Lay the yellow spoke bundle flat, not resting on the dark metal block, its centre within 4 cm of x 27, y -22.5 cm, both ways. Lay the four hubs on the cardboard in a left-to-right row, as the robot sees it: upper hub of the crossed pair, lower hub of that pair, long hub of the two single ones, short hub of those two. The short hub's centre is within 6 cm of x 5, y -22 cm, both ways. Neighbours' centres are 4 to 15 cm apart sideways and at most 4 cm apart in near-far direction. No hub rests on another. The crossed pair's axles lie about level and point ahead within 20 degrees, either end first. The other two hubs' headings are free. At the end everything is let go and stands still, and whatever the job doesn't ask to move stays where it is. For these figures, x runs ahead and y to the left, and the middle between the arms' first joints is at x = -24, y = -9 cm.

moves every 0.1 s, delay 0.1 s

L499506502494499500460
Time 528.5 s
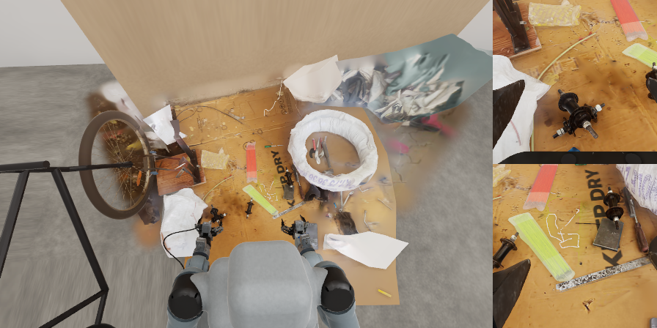C567 R562826306487560579598498518102e594747165 L456823306509556582599500489102e438750161

L499512504489498500460
L499512511483497500461
L499516511477496500480e451533553
L499511516475494500492e380515599
L499516512472495501500e373501627
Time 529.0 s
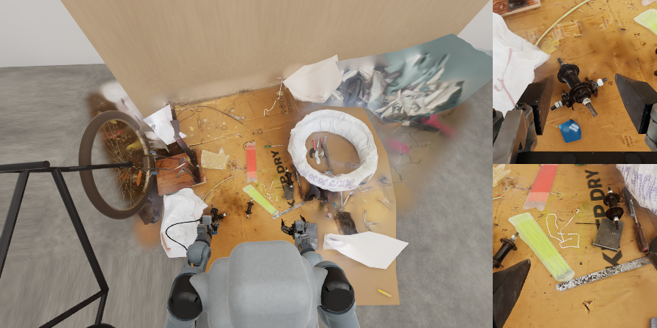C567 R562826306487560579598498518102e594747165 L455831309505578562600496497053e428759177

L498525506465492501500e401498639
L489532503459490502500e429498644
L482536503458486503500e463507631
L477538506458482503500e489512618
L478538512467478503500e505513593
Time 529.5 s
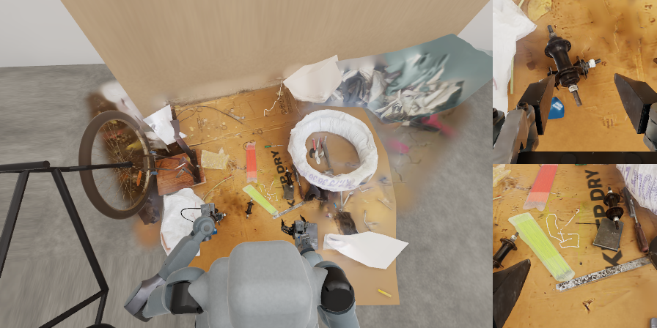C567 R562826306487560579598498518102e594747165 L458842311503596526599493515053e405764215

L483537518477476502500e513512569
L489529520492484502500
L493524509499490501500
L498513503500495500500e497497507
L499505500e493494506
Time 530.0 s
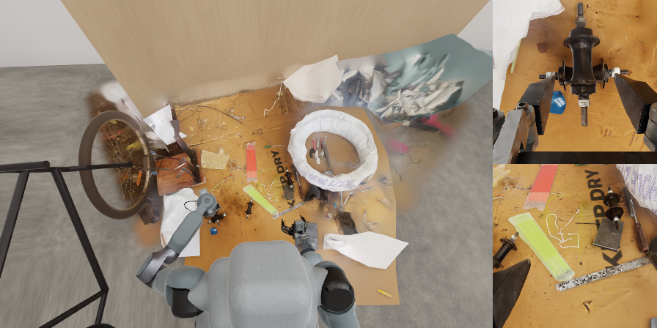C567 R562826306487560579598498518102e594747165 L453854317498600508591499541053e408768236

L498500501
hold
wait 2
L500510500
L500519501
L500531500e498497510
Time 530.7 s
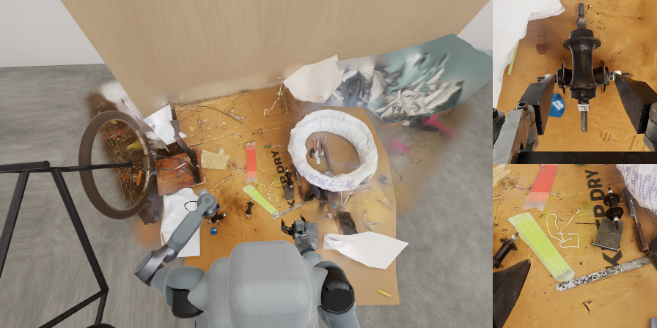C567 R562826306487560579598498518102e594747165 L453858318497600508591499542053e407767238

L500539500e499497513
L494535500
L496528499
L499519500500499500493
L499515500500499500493e499497509
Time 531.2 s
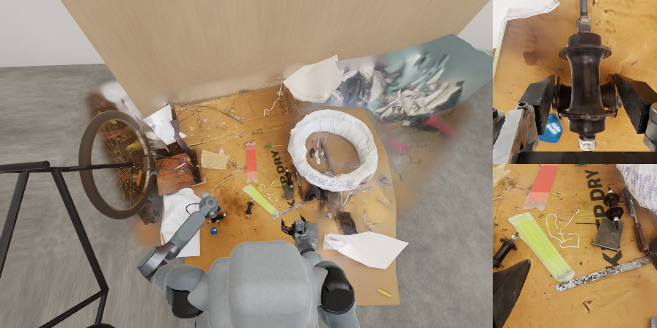C567 R562826306487560579598498518102e594747165 L453873318498600508591499542052e408767241

L499509500500499501485e496494511
L498504500499500501488
L500500501500501500464
L499500500500501500469
L499500499500500500480
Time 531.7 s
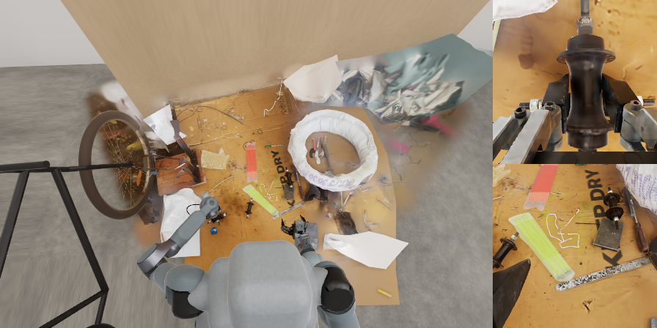C567 R562826306487560579598498518102e594747165 L453875318497600507591499542027e407766244

L499500499500500500483e497497504
L499500499500500500483e497497504
L499500500500500501483
hold
hold
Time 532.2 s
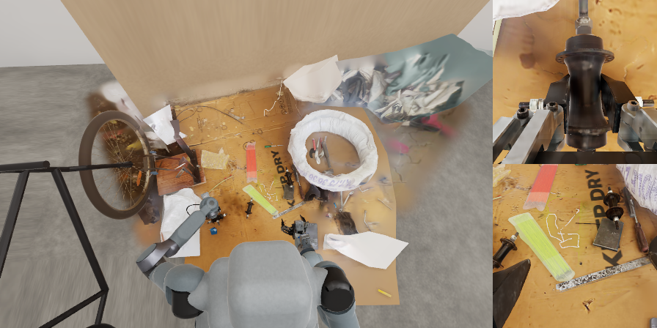C567 R562826306487560579598498518102e594747165 L453875318497600507591500542026e407765244

hold
hold
L501487500
L501474500
L511463492506505501490
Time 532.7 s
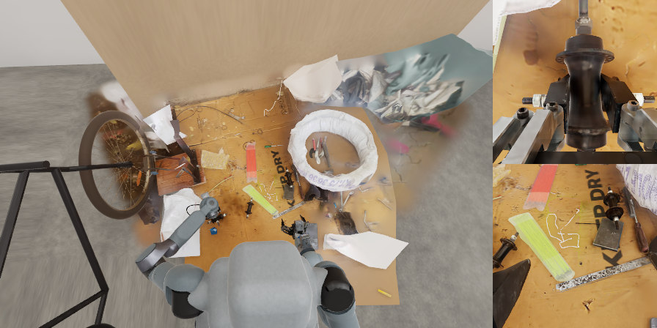C567 R562826306487560579598498518102e594747165 L452872317496600507590501543026e405764243

L521460483511510501490
L534473466512514501490
L538485461514515502490
L540497456514515502490
L539503456514515502490
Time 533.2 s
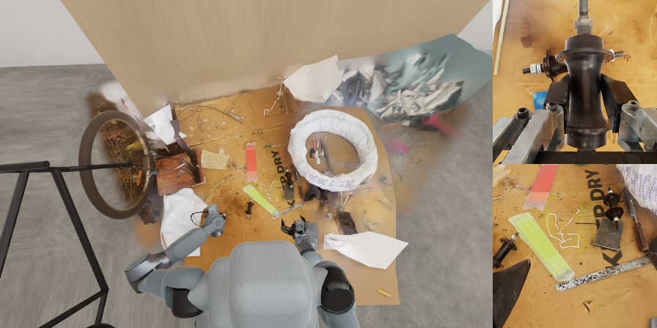C567 R562826306487560579598498518102e594747165 L462860307494595530597498525026e399760233

L534517459513514503490
L530530462512513503490
L518537473507509502490
L507538484503505501490
L499527498
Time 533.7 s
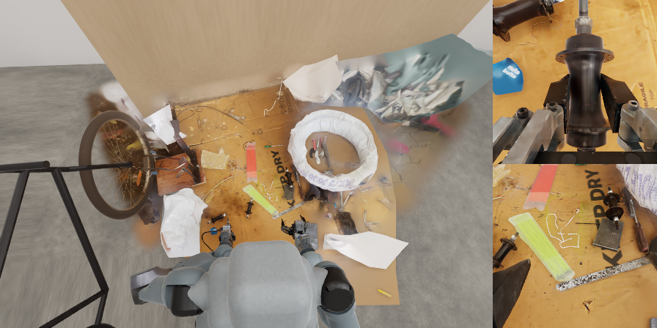C567 R562826306487560579598498518102e594747165 L475871292499587550600499504026e402763224

L499520498e510508494
L500511500e507505494
L500505499
hold
hold
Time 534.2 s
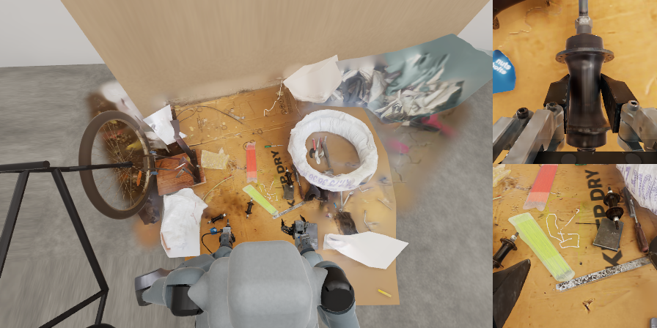C567 R562826306487560579598498518102e594747165 L474878292498586550600500503026e404765222

hold
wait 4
L501500501500500500522
L500500500500500500522
L500488500500500500518
L499476500499500500505
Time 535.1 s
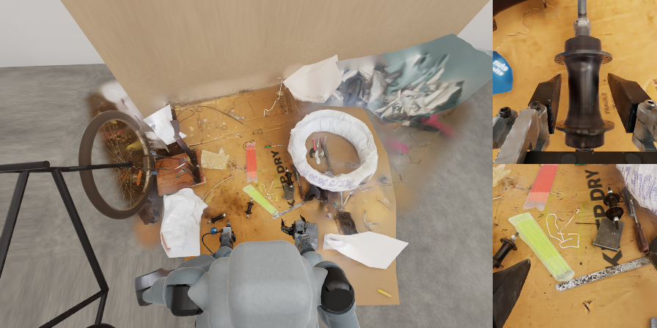C567 R562826306487560579598498518102e594747165 L475876292499586551600500503046e403764223

L494466504498506501519
L489463508497513501519
L484470515497520502513
L485479517496525503500e472467516
L483488515495527504500e476469518
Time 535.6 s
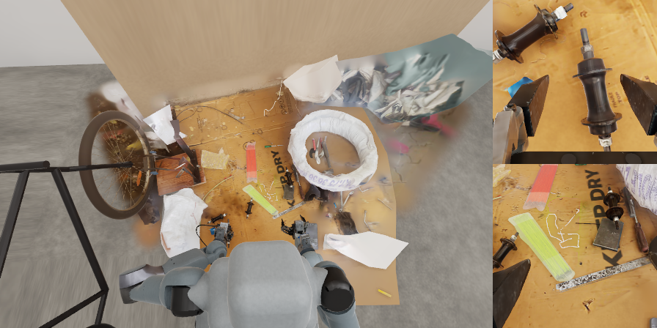C567 R562826306487560579598498518102e594747165 L470862295509590544597502475064e392752228

L482491516495527504500
L479494517495527504500
L478497516495527504500
L476499516495527505500
L476500517495527505500
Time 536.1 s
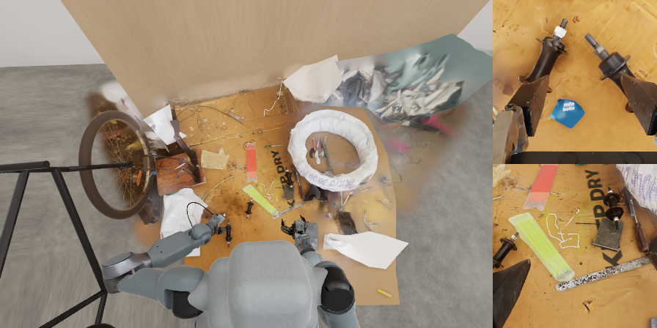C567 R562826306487560579598498518102e594747165 L464859301522593528575502434064e384740237

L475500518495524505500
L473501518496521505500e498481530
L477501516497515503500e499484525
L479500514498510502500
L487501508499504502500
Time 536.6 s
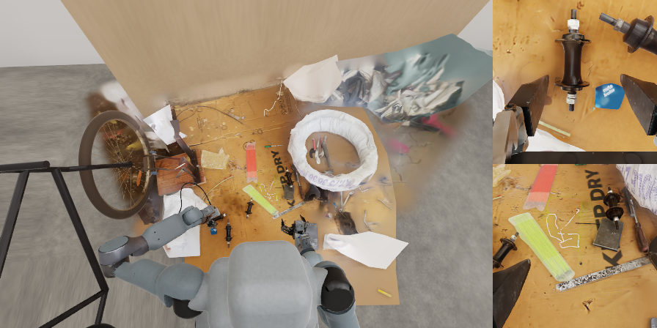C567 R562826306487560579598498518102e594747165 L454859308525596512545500411064e382732249

L494501504
hold
hold
hold
hold
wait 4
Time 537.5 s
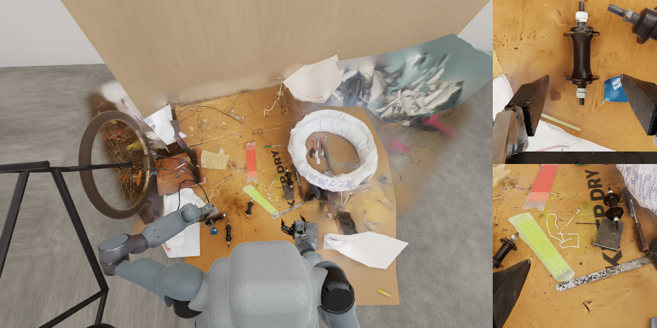C567 R562826306487560579598498518102e594747165 L452859309523597511543500410064e383732252

L502509501
L504519502
L507531501
L507539501500501500500
L506535501
L502528500
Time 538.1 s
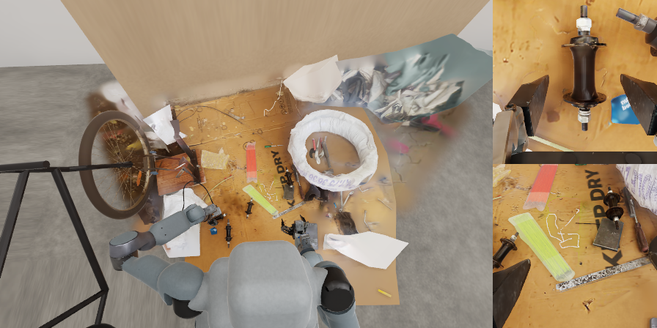C567 R562826306487560579598498518102e594747165 L456871311524596512543500410064e388738255

L500520501499500501483
L501516499499500500483
L501509499500500500477
L500505497500500500486e501498505
L500502498500500500463e500496506
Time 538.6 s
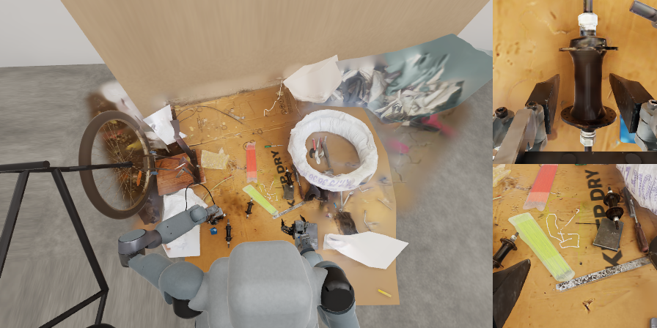C567 R562826306487560579598498518102e594747165 L457879312524596511543500410039e392743258

L499500500500501500469
L500499501500500500480
L501499500500500500483
L501499499500500500483
L501500499500500500483
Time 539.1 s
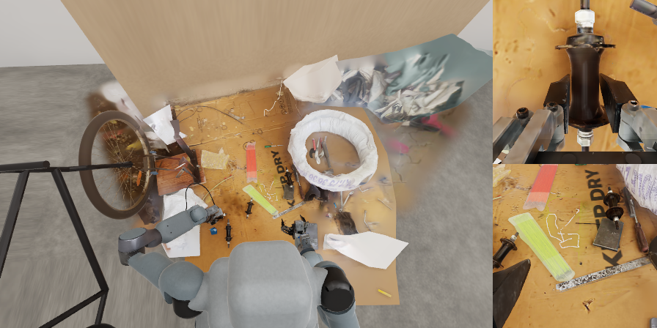C567 R562826306487560579598498518102e594747165 L457879312523597511543500410026e391742259

hold
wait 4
L500488500
L500477500
L507464501500493499490
L514457499501486499490
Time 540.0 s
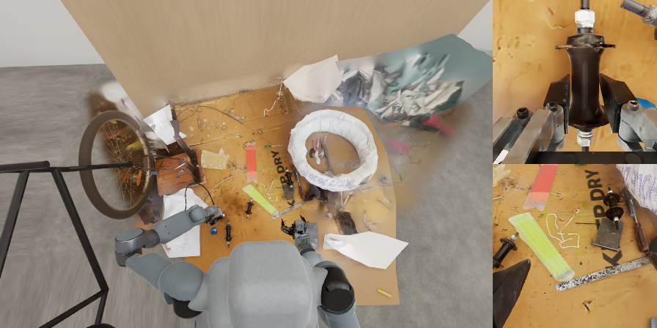C567 R562826306487560579598498518102e594747165 L456872311522597511547500412026e389740257

L525463493501482498490
L533473485500480498490
L537484482500478499490e505510498
L537490483500478499490
L538495482500478498490
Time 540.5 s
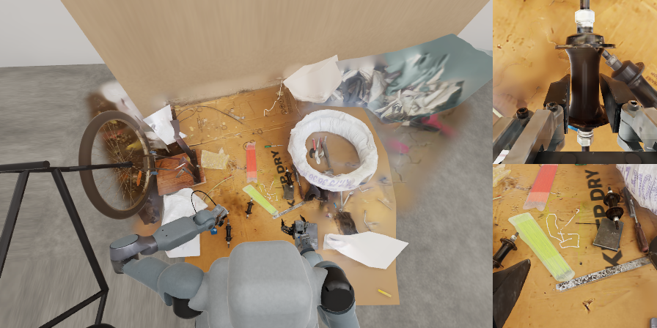C567 R562826306487560579598498518102e594747165 L469860306516597520578501437026e389743252

L535498484500477499490
L536500484500476499490e522528500
L536501483500476498490e524527503
L534506484500478499490
L534511483500478499490
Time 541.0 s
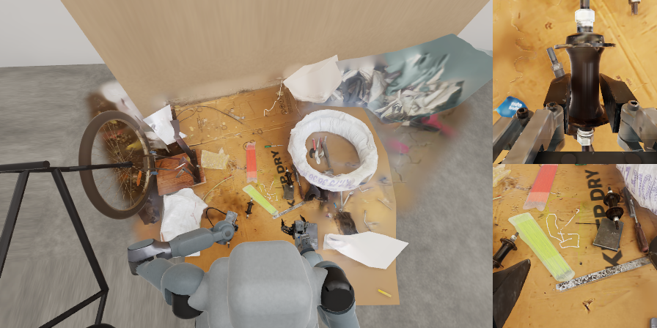C567 R562826306487560579598498518102e594747165 L483860299507596525596500472026e399756249

L528523485500479500490
L521532487499481500490
L509535493499487500490
L502532498500493501490
L497524501500497501490
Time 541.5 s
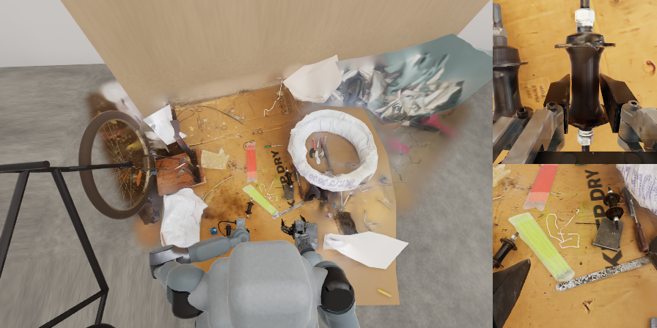C567 R562826306487560579598498518102e594747165 L495872293500597526600499502026e414770245

L500518499
L499510500e504504494
L500505500e504504494
L501502500
hold
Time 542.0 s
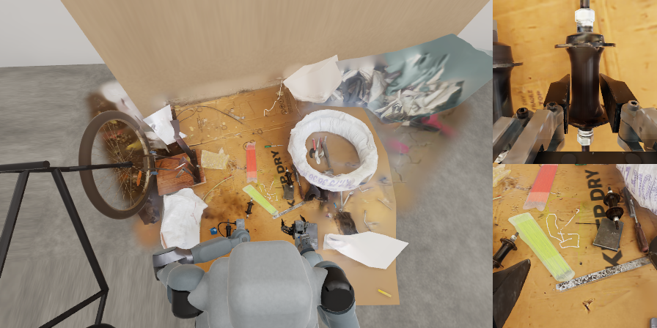C567 R562826306487560579598498518102e594747165 L494879293499597526600500504026e416772244

hold
hold
hold
R491505503495499498463 L501500500500500500521
R482511505491498497463 L501499500500500500522
R470510512486496496471 L500488500500500500518
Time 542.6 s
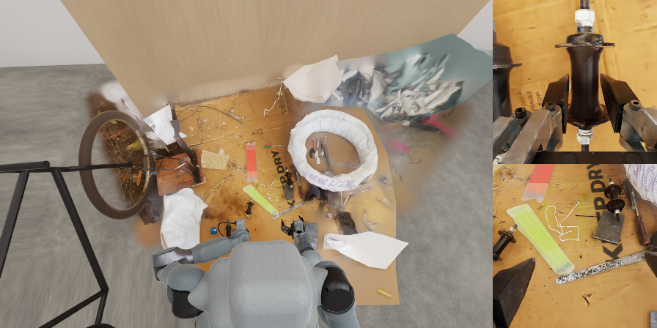C567 R560829306488565575598497519085e596750169 L495879293500597526600499504035e416772243

R465515513479495494489e558539583 L499476500500500500505
R462511518478496494500e613526657 L493460503502500500519
R463518513473493489500e601513694 L487450507503501500519
R463529507467495487500e556509704 L475451512506502499513
R469537505462498483500e513509693 L466455517509502499500e462472485
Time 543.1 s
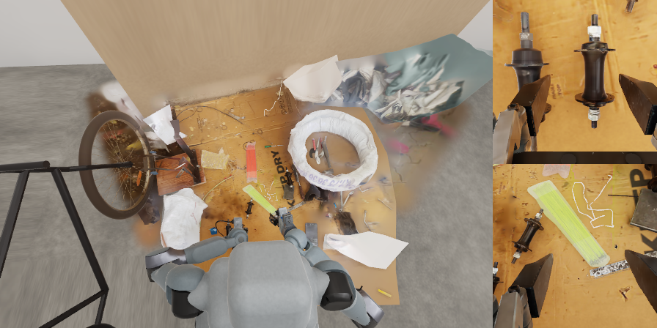C567 R540833313484582554598504522065e612764206 L490863294499596528600500503062e409767242

R471541508464505482500e473516662 L455465517510503500500e460467480
R468541514468510483500e444519633 L456470516510503499500
R460536520479518488500e431520595 L451474515510503500500
R456529525492522493500e432518557 L452473516510503500500
R461527517501521498500 L455476514508502500500
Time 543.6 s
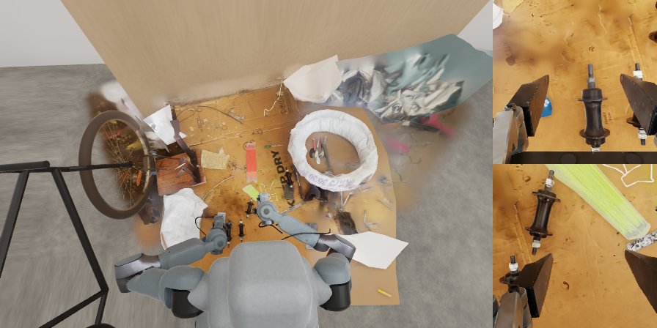C567 R521848318501598520600499502065e601773255 L467847304502589546600499497064e389748235

R467526512505520499500 L458478514507502500500
R471520507504514500500 L468483511504501500500
R477517503503509500500e478502509 L475488507502500501500e490478491
R491510502501504500500e493498510 L489493504e496491493
R498503501 L495498501
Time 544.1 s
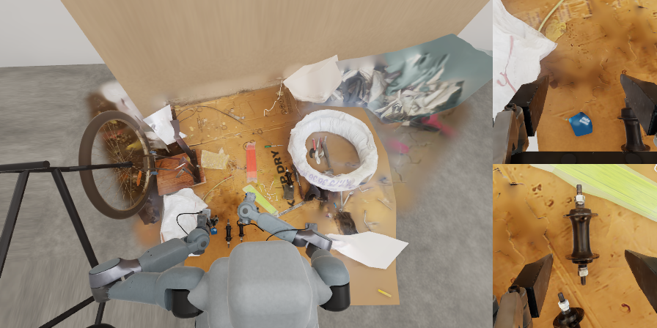C567 R507858323507597525597499476065e581778260 L451838311503585553600500495064e379732230

hold
hold
hold
hold
R500510503
R501519505
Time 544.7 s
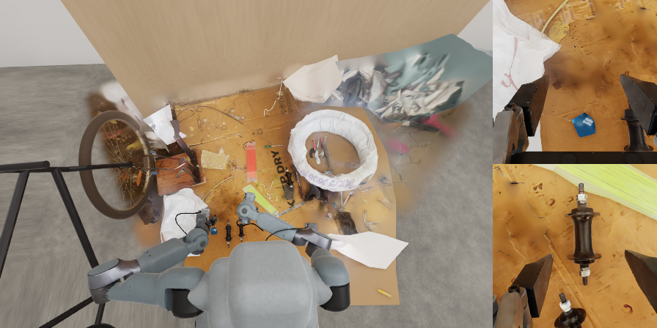C567 R506859324507597525597500476065e581778261 L450838311503585553600500495064e379731229

R503531506
R503537508500501499500
R504534507e493498509
R505528505e495497510
R504519505500500499481
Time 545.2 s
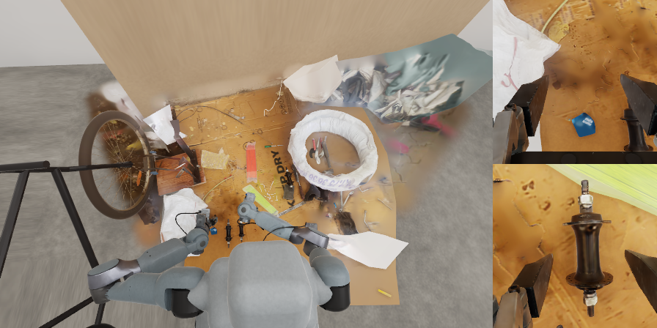C567 R507873328507597525597500475065e578778263 L450838311503585553600500495064e379731229

R502515503500500499481
R500508501500500500476
R500504500500500500486
R500501500500500500463e502496508
R501501500500500499469e503495510
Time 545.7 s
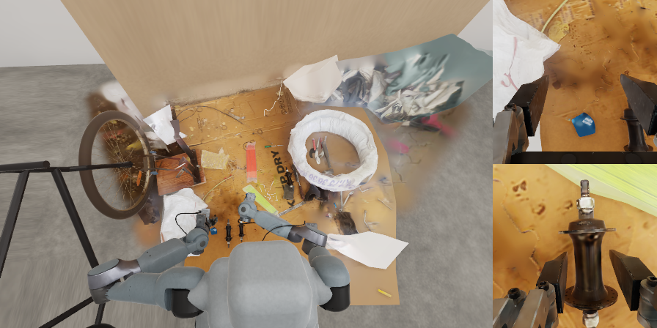C567 R507878329507597525597500475034e577777265 L450838311503585553600500495064e379731229

R501500502501500499479
R501500500500500500483
R500500499500500500483
R500500499500500500483
hold
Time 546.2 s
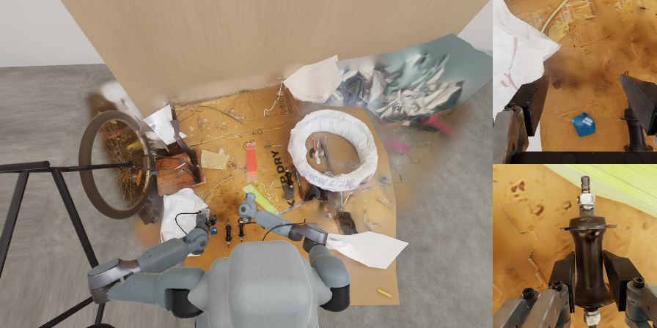C567 R508878329507596525597499475026e578776267 L450838311503585553600500495064e379731229

hold
hold
hold
R500489499
R501478499
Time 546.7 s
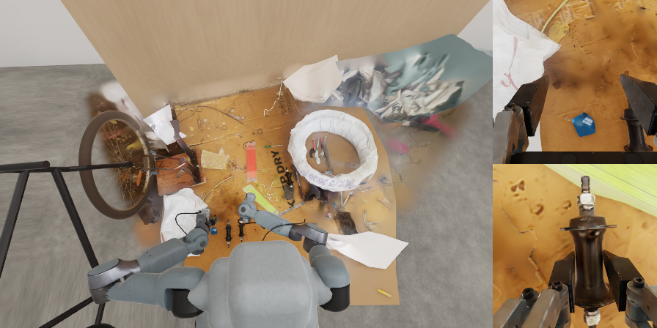C567 R508877328508597525597499475026e581776266 L450838311503585553600500495064e379731229

R511471489501497501490
R522470479501494501490
R533481467500491500490
R532489462500488501490
R535495460500487501490
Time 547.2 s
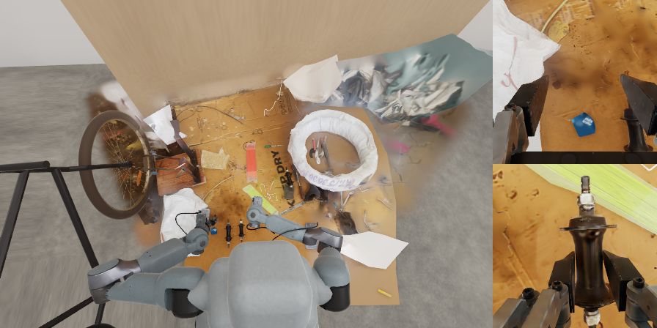C567 R521867317505596526599498486026e598772261 L450838311503585553600500495064e379731229

R536497461500488501490
R534503463500489501490
R533510464500490500490
R523518474500494500490
R513522484
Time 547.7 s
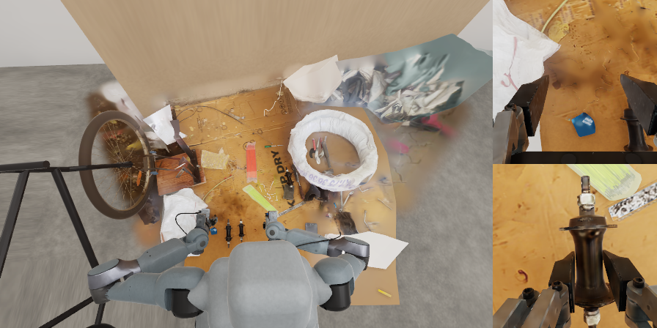C567 R538871299500596526600499503026e617765252 L450838311503585553600500495064e379731229

R505519495
R505517499
R500510501
R499505501e497504495
Re498503495
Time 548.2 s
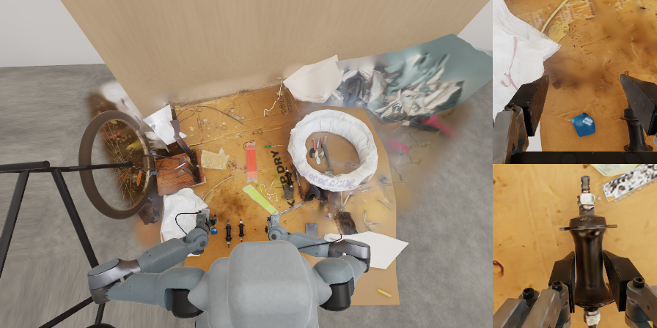C567 R540878298500596526600499504026e617765250 L450838311503585553600500495064e379731229

hold
R499499502
R499499502
hold
hold
hold
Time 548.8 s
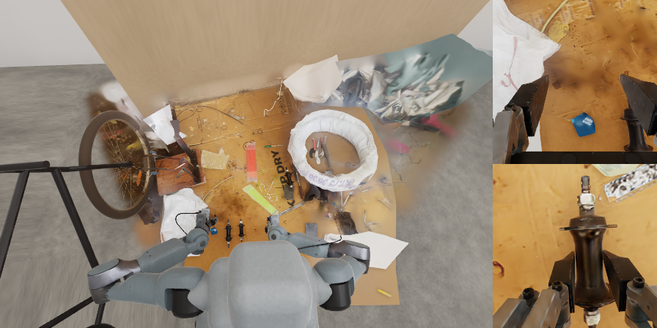C567 R539878298500596527600499504026e617765249 L450838311503585553600500495064e379731229

hold
hold
R500500500499499500522
R500500500499499500522
R501487501500500500518
R501476500500500500506
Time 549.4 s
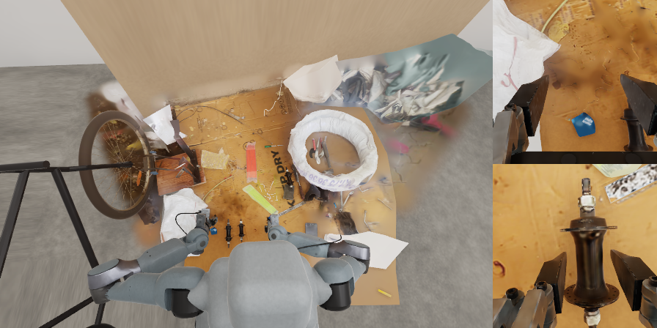C567 R539877298500597526600499504043e617765250 L450838311503585553600500495064e379731229

R497463510500495500523
R493456519500491501523
R491463533501484501517
R490476537501479501505
R493488539501477500500
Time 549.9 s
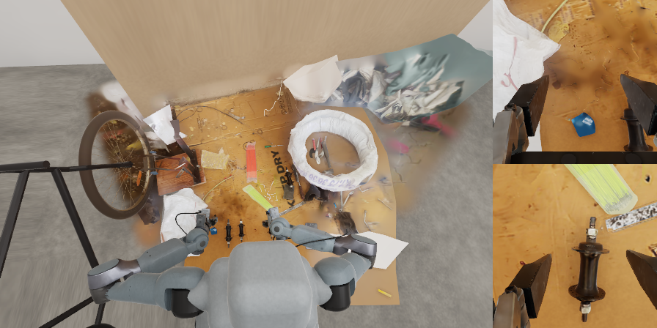C567 R537861306495597525598500521068e621759256 L450838311503585553600500495064e379731229

R496496539500476499500
R497500539500476498500e497477543
R497500540500477498500e494468553
R497499539500479498500
R499500540501482498500
